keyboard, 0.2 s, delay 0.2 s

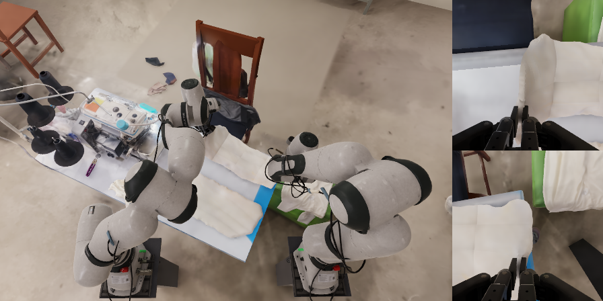R 239 1198 505, -10 99 7, 83 13 -55, 9. L -122 1153 691, 9 100 -3, 86 -9 -50, 10. Camera 1288, -2 89 46, 100 2 0

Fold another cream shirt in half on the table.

R> a7 r2 w3 x9 L> d7 r29 s4 x10
